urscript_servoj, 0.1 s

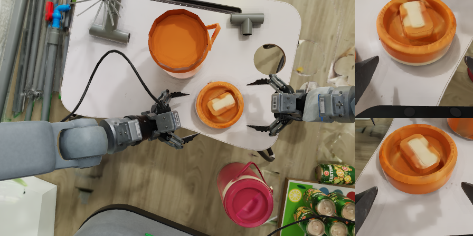R joints 17 56 -83 61 54 18 -65, 481 -52 298, -27 71 -65, 94 34 -1, 101. L joints -29 -33 110 -115 -73 -4 -8, 416 65 298, 43 -65 -63, -82 -57 2, 100. Camera 438 77 1114, -6 3 -100, 34 -94 -5
servoj([0.2943, 0.9834, -1.4509, 1.0624, 0.9417, 0.3148, -1.1370]) # right
rq_move(2) # right
servoj([-0.5121, -0.5715, 1.9116, -2.0068, -1.2777, -0.0754, -0.1458]) # left
rq_move(3) # left

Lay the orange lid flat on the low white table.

servoj([0.3279, 0.9536, -1.4459, 1.0817, 0.9490, 0.3019, -1.1623]) # right
rq_move(0) # right
servoj([-0.5569, -0.4991, 1.9143, -2.0577, -1.2581, -0.0273, -0.1215]) # left
rq_move(0) # left
